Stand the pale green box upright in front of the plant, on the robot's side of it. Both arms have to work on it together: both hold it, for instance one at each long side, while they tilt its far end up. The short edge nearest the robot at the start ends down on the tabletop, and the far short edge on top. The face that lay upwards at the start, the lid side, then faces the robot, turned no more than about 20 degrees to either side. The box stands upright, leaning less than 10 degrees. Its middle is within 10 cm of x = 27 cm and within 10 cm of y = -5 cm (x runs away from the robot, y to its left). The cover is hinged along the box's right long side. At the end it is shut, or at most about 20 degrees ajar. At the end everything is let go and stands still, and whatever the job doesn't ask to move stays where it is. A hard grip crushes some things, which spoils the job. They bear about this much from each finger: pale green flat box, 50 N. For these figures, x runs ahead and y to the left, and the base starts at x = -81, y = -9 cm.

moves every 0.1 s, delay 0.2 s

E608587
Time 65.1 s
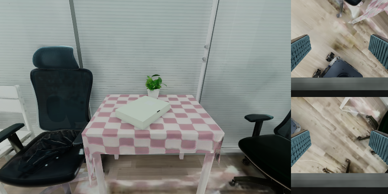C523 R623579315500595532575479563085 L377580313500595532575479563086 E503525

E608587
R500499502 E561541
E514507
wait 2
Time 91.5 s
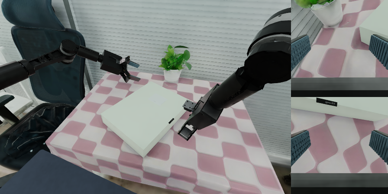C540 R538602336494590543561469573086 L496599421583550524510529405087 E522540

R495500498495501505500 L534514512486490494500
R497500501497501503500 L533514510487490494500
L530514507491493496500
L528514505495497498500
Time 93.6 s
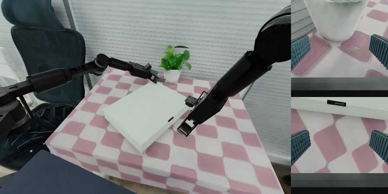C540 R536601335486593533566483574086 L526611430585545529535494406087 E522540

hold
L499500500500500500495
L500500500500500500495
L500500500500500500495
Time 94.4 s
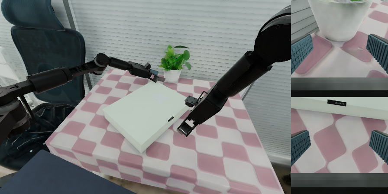C540 R536601335486593533566483574086 L525611431585544529535493407080 E522540

L500500501501500500495
L500501500501500500495
L499501500500500501495
L499500501500500501495
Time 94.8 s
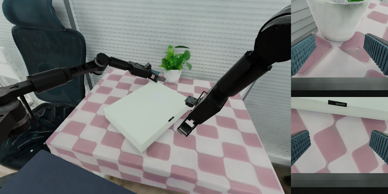C540 R536601335486593533566483574086 L526610430585544528535493406074 E522540

L500501500501501500495
L499501500
hold
hold
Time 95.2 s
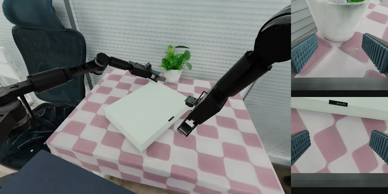C540 R536601335486593533566483574086 L526610430585544528534492406070 E522540

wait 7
L499498500501500501515
L498495501501500501515
L494488499501503502512
L491483497502506504505
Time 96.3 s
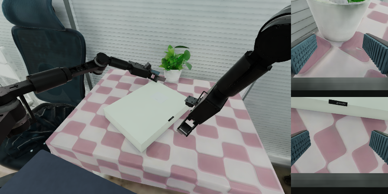C540 R536601335486593533566483574086 L526610430585545528535493406076 E522540

R500501501500501499500 L485480495504511507500
L479479493505514509500
R499500500500501500500 L475481489506516511500
R499500501 L472483486507518512500
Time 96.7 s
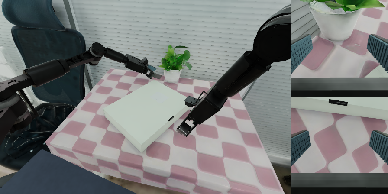C540 R536601334487593533566484573086 L519603429584551520523500403083 E522540

R500500502500502499500 L470486484507518512500
L469490483506518512500
R499500501 L469494481506518512500
R499501501500502500500 L469496481506517512500
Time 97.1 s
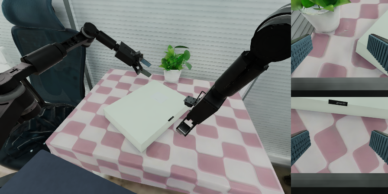C540 R536602335487594533567484572086 L507597423577564504495513401083 E522540

R499501501 L469499479506518512500
L470502478507518512500
R500500501500502499500 L473505476507518513500
R500500501 L472507476506518513500
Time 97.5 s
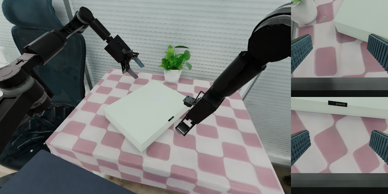C540 R536602335488594533568484571086 L493596414563577491464519409083 E522540

R499500501 L476508476506516511500
R499500502500502500500 L478509477506515510500
L482509480504512508500
L486508484503507505500
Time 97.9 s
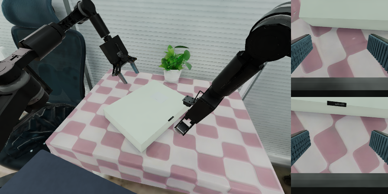C540 R536602335489594533569483570086 L484599404547587486440519422083 E522540

L492505488501503503500
L494503494
L497502497
hold
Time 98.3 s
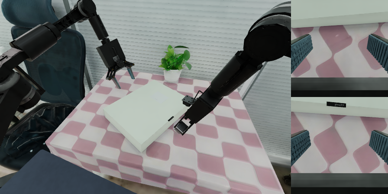C540 R535602336489594533570483570086 L477602396536592484429516431083 E522540

hold
hold
R500504500 L499503501
R500508500 L498507502
R500514501 L498513502
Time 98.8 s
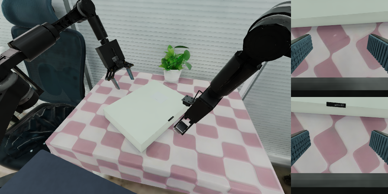C540 R536602336490594534570483569086 L476602396536592484429516431083 E522540

R500519500500501500500 L497519501500500499500
R498521501 L499521500
R497522502 L501521499
R494519506 L505518494
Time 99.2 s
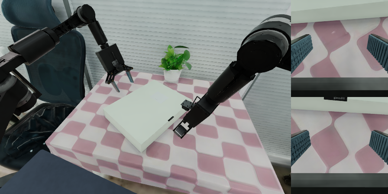C540 R536608336490594534571483568086 L475608397537592484430516431083 E522540

R491516509 L508515491
R488510510 L510509490
R488505511 L510505489
R490502509 L509502490
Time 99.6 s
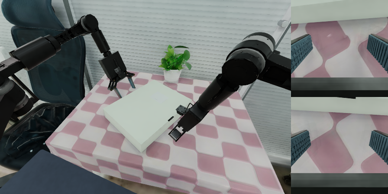C540 R533615339490594534571483568086 L478615394537592484430516431083 E522540

R491501506 L507500492
R493501506 L506500494
R494501506 L506500494
R494500505 L505500495
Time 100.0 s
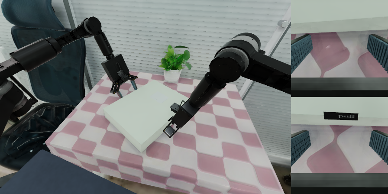C540 R529616343490594534571483568086 L482617390537592484430516431083 E522540

R494500504 L505500495
R496500504 L504500495
R496500504 L503500496
R497500502 L503500498
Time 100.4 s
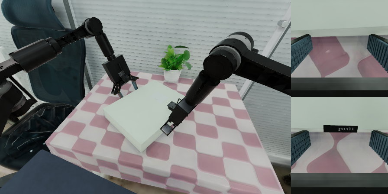C540 R527616345491594533571482569086 L483617389537592485430517431083 E522540

R498500501 L502500498
R498500501 L502499498
L502499498
R498500501 L502499498
R498500501 L502499498
R499500502 L502500498
L502500498
R498500501 L502499498
R498498498 L501498495
R497497496 L501497493
R496497491 L501497488499501499500
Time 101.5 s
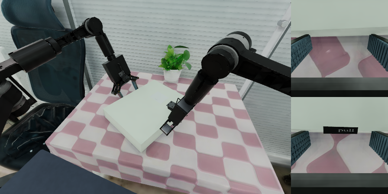C540 R527616345491594533570483569086 L483617389537592486430517431084 E522540

R496498485 L500497483
R496498482500501500500 L499497480
R495499480 L499498478
R494500479501501500500 L499499478
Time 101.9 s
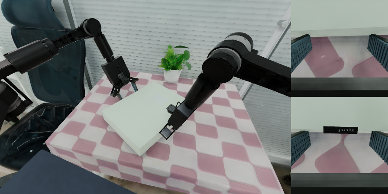C540 R526616339492594533571483568086 L483617384537592485429517431084 E522540

R494500480 L499499477499501499500
R495500482 L499499479
R495500484 L499500482
R496501489500501501500 L500501487
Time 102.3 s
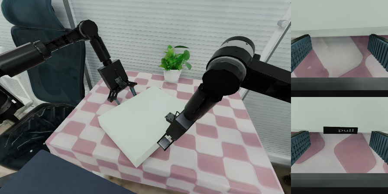C540 R524616330492594533572483567086 L481617375536592484428517432084 E522540

R498501494 L501501491
R498501498 L501500494
R498500500 L502499497
L502499498
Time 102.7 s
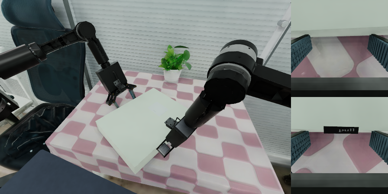C540 R524617326492594533572483567086 L481617371537592484428517433084 E522540

L502499497
L502499498
L502499498
L502499497
L501499498
R499500500 L500499500
R500500499 L499499501
R502499497 L495497506
R504499495 L492496511
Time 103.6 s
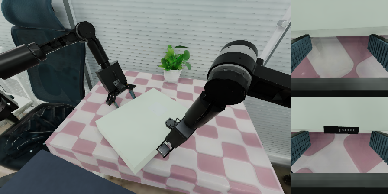C540 R523617325492594533572483567086 L481616371537592484428517433084 E522540

R506499494 L491493518499498499500
R507498492 L491490523499496497500
R508496491 L495486526497491494500
R509495491 L497483530495486492500
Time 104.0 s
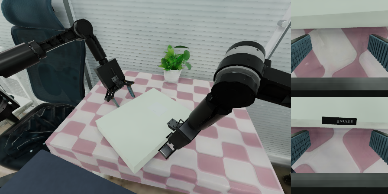C540 R525616324492594534573483566086 L478614376539590484430518431084 E522540

R508493491 L501482534495485490500
R508490491 L505480536495484489500
R507488493 L510481538494483489500
R505487494 L514484538494482489500
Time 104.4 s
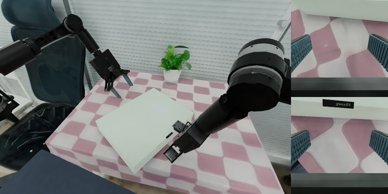C540 R528614321491594534573483566086 L478608387551585486444520419084 E522540

R503487496 L520488539494482489500
R502487497 L524492538494482488500
R501488498 L529499535494482488500
R500490499 L531503533494483489500
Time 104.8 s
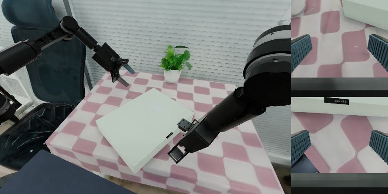C540 R530608318491594534573483566086 L485600407569572497477519405084 E522540

R500493500 L534507528494483489500
R500496500501499500500 L536511524494482488500
L536514522494482489500
L536516518494483489500
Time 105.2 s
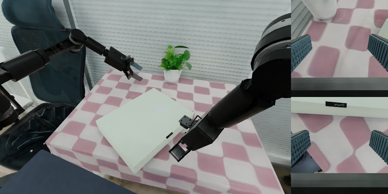C540 R531604317491594534573482566086 L499602421580559512507511401084 E522540

L536516514496487491500
L534516511497490494500
L533515509498495497500
L531514507
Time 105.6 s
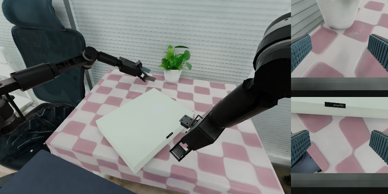C540 R531604317491593535573482566086 L514608429583548527531500405084 E522540

L528511506
L525509505
L520507504
L517505503
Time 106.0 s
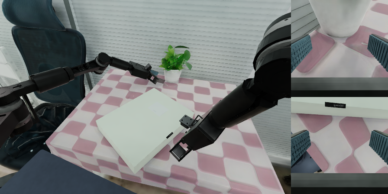C540 R531604317491593535572482566086 L527614432583547528533499406084 E522540

L511503502
L507502501
L504501500
hold
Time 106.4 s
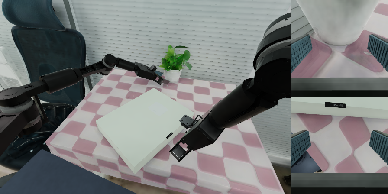C540 R531604317491593535572482566086 L533615434583547528533499406084 E522540

hold
hold
L500500501
L501500501
L502500501
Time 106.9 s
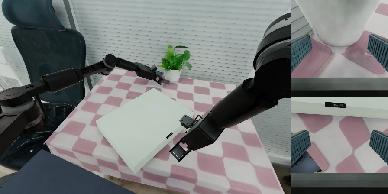C540 R531604317491593535572482567086 L533616434583547529533499406084 E522540

L503500501
L502500502
L502500502
L502500501
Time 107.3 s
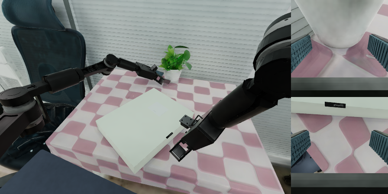C540 R531604317491593535572482567086 L534616435583547529533499406084 E522540

L502501501501499500500
L502501502
L501500502
L502500501
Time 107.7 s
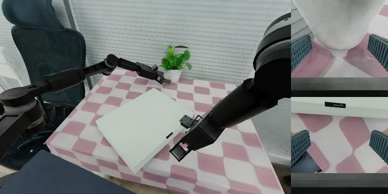C540 R531604317491593535572482567086 L535616435583547529533499406084 E522540

L502500501
L502500502
L502501502
L503501501
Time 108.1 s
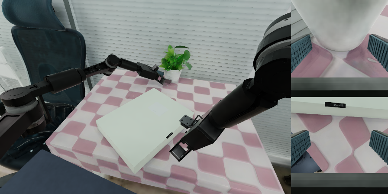C540 R531604317491593535572482567086 L535616435583547530534500406084 E522540

L502500501
L502500501
L502500501
L502500501
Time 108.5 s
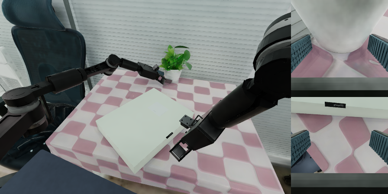C540 R531604317491593535572482567086 L536616436583547530534500406084 E522540

L502501502
L501501502
L500500500
hold
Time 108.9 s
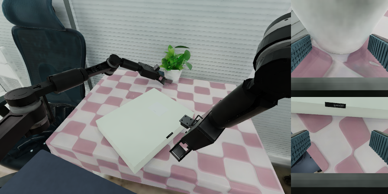C540 R531604317491593535572482567086 L537616436583547529533500406084 E522540

hold
hold
hold
L501500500500500500495
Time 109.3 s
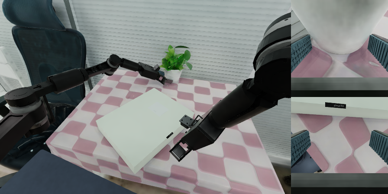C540 R531604317491593535572482567086 L537616435583547529533500406084 E522540

L500500500500500500495
L500500500500500500495
L500500500500500500507
hold
hold
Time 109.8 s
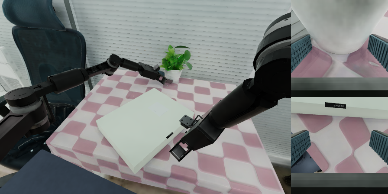C540 R531604317491593535572482567086 L538616435583547529533500406084 E522540

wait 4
L500500499
L499500496500499500500
L499500495
L498500494500498500500
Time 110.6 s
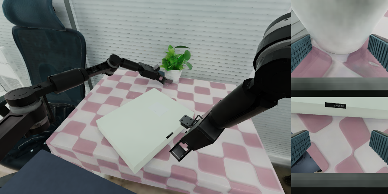C540 R531604317491593535572482567086 L538616435583547529534500406084 E522540

L498500492
L497500492501498500500
L497500492501497500500
L497500492
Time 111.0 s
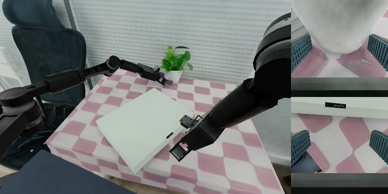C540 R531604317491593535572482567086 L537616432582547532537499407083 E522540

L497500491500498501500
L497500491500497500507
L498500492
L498500493500498500500
